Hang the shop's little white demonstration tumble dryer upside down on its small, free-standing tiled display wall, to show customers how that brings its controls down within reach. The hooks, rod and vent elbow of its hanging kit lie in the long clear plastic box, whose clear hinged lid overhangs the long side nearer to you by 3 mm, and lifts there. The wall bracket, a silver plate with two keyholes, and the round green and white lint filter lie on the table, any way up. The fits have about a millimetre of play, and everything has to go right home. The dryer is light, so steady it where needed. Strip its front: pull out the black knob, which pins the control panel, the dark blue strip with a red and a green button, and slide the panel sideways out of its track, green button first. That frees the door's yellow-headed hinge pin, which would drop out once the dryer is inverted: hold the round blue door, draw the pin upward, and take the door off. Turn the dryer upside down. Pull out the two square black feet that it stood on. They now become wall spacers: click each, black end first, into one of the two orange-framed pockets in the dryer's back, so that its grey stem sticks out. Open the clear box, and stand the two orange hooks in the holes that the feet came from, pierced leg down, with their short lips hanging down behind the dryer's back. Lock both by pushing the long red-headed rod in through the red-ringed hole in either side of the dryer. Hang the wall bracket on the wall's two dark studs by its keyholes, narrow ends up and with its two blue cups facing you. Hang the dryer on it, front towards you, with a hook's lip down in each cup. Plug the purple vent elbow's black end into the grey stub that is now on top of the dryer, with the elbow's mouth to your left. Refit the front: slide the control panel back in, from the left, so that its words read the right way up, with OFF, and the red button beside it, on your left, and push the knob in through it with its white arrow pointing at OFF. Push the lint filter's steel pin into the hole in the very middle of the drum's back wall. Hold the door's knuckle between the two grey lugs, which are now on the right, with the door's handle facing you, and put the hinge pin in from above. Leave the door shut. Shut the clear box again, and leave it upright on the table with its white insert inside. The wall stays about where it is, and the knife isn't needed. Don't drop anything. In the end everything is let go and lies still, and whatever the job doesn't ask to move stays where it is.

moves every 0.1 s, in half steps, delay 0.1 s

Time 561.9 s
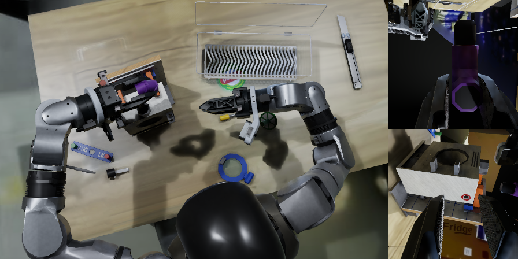C580 R498699295402520492481402492031e567698268 L475672299587531540459499591023e435656234

R499496497 L491498490
R500496496496498505500 L487500489
R498494495 L487500489501502498490
R498494495498498506500 L491500490
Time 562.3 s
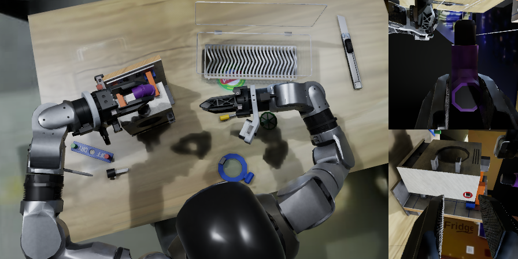C580 R498699295402519493481402495031e567698268 L474673298587530538460501592023e435656233

R499496497 L490500492e500492494
R499496497497498503500 L489500494e500490494
R499496497497500503500 L492496493
R498494495 L492494493501502496490
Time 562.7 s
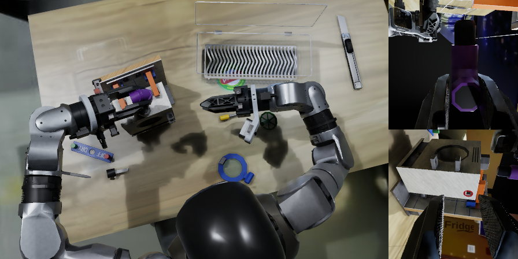C580 R499700296402518493482402497031e567698267 L472675296587531537461501592023e435656232

R498494495 L492492493
R498494495499498504500 L491492495
R498494495 L491494496
R497494497498498506500 L491496495501500496490
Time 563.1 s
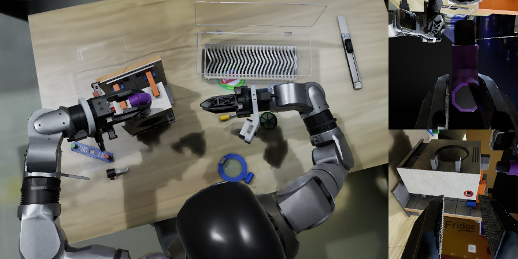C580 R499700296402517494483402498031e567698267 L472675294588531535462502593023e434656231

R499494497498498506500 L491496495
R499494497 L491496495
R498494495 L489494496
R498492495 L490494498
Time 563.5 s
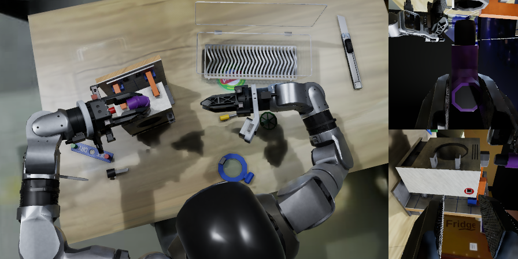C580 R499700296401516494484401500031e567698267 L471676293589531534463503593023e434657231

R498492495 L496492500
R498492495 L497492501
R498492495 L497492501
R498492495 L497492501
R498492495 L497492501
R498494495 L497492501
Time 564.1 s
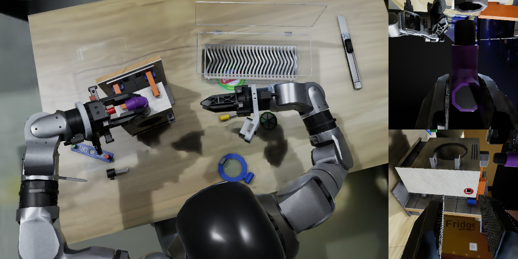C580 R499700296401516494484401500031e567698267 L470676293589531535463503593023e434657230

R498496495 L497492501
R499498497 L497492501
L497492501
L497494501
L497492501
L497492501
L497496501503500497490
L495500502
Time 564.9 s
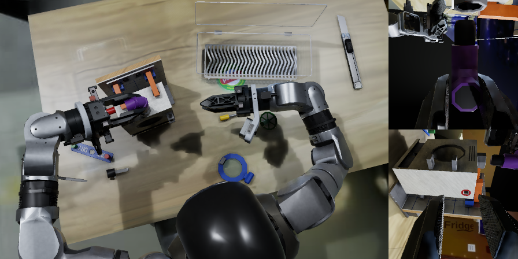C580 R498699296401515493485401499031e567698267 L470676293589530535463503593023e434657230

L492502504506500496490
L492502505506500496490
L494500504506500496490
L496494505
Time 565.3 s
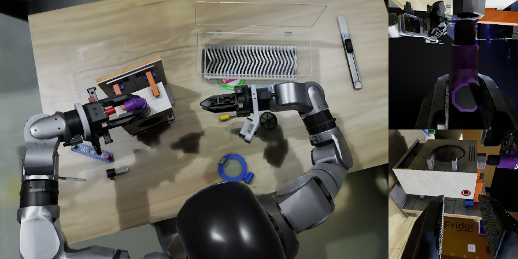C580 R498699296401515493485401499031e567698267 L469678293589528535463502593023e434658230

L499492504
L499490504
L499490504
L499492504
L499492504
L499492504
L499492504
L499490502
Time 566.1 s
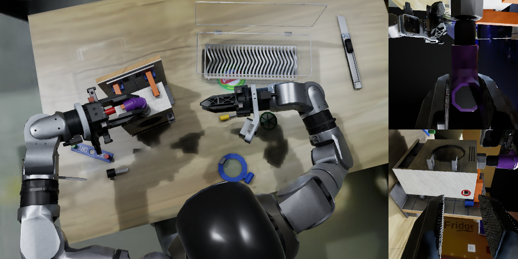C580 R498699296401515493485401499031e567698267 L469678293589528535463501593023e434659231

L499492502
L499494502
L499494502
L499494502
L500494500
L500494500
L500496500
L500496500
hold
hold
L500496500
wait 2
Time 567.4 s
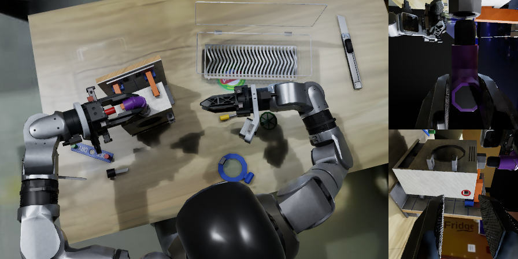C580 R498699296401515493485401499031e567698267 L469677293590527535463501593023e434659231

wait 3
L500502500499502502490
L501506498
L500508500
L500510500
L500512500
L500514500
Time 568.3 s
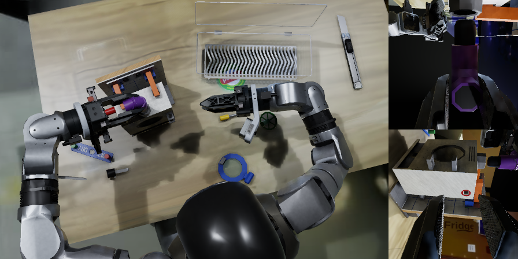C580 R498699296401515493485401499031e567698267 L469677293590526535464501593023e434659231

L500516500
L500518500
L500518500
L500520500
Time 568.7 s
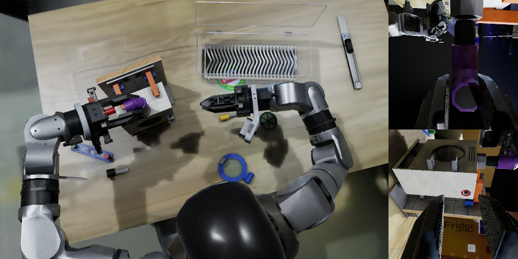C580 R498699296401515493485401499031e567698267 L469678293590526534464501593023e434659231

L499516502
L499514502
L497512501
L497512501
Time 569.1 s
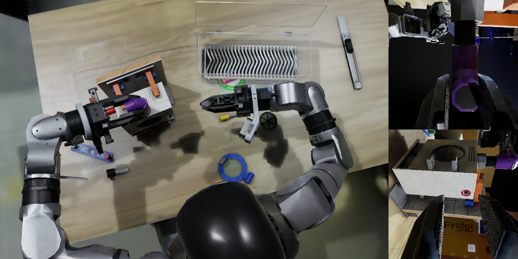C580 R498699296401515493485401499031e567698267 L470679293590526534464501593023e434660231

L497512501
L498512499
L498512499
L498512499
L498512499
L498512499
L498508499
L500506500
hold
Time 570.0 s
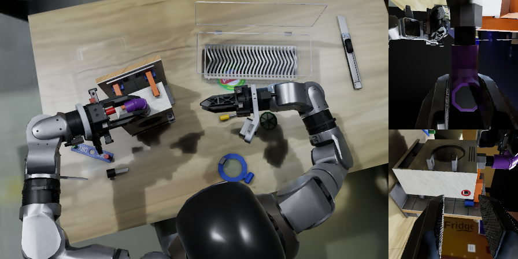C580 R498699296401515493485401499031e567698267 L469680293590527534464501593023e434660231

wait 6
L500504500
L500508500
L499510502
L499508502
L499508502
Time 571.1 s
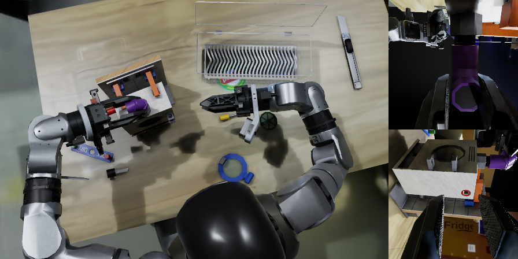C580 R498699296401515493485401499031e567698267 L470682293590527534464501593023e434661231

L497508501
L500508500
L500506500
hold
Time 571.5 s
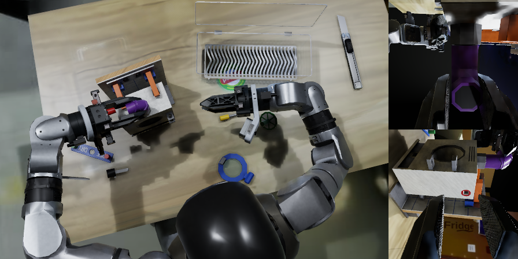C580 R498699296401515493485401499031e567698267 L469684293590527534464501593023e434661231

hold
hold
hold
L500502500499500502514
L500502500499500502510
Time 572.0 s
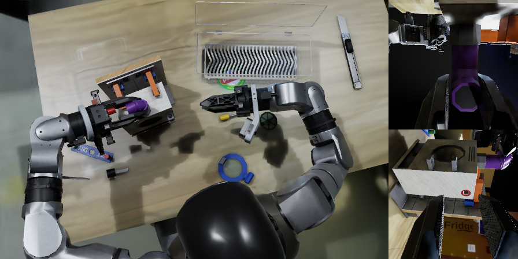C580 R498699296401515493485401499031e567698267 L469684293590527534464501593023e434662231

L500500500499500502508
hold
hold
hold
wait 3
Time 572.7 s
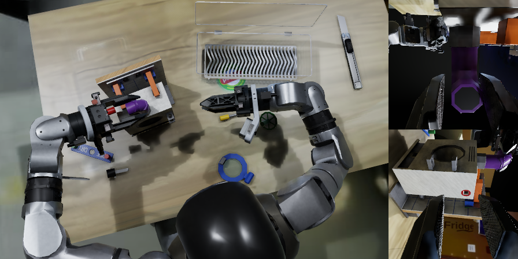C580 R498699296401515493485401499031e567698267 L469684293590528534464501593032e434661231

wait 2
L491496496
L481492493
L474488490
L469488491
L469486491
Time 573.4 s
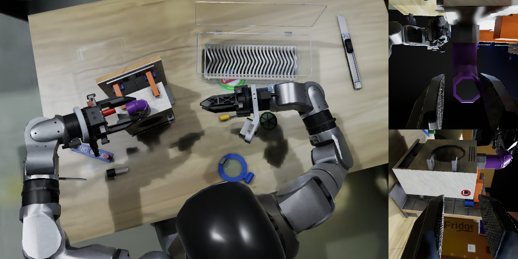C580 R498699296401515493485401499031e567698267 L467683292590529534464501593032e433661231

L471484491
L469482493
L469480493
L474482495
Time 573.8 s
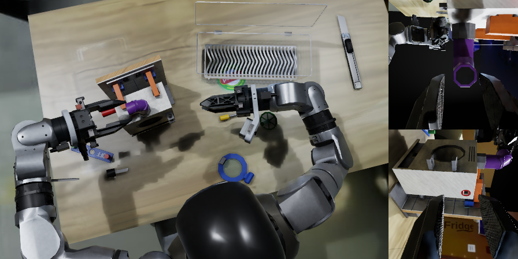C580 R498699296401515493485401499031e567698267 L462682290589530533465501594032e433661230

L475482493504494491500
L473484492505492487500
L467484490506490483500
L473486492506492485500
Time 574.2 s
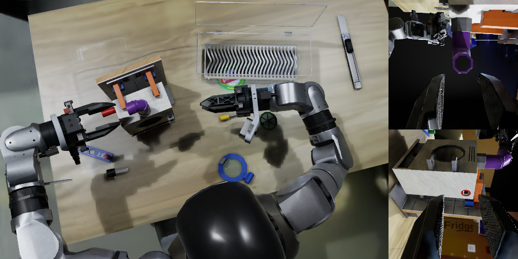C580 R498699296401515493485401499031e567698267 L458680288590526536462502593032e433661228

L476492495507484477500
L482496497507478469500
L484500498510472461500
L488496498513472460500
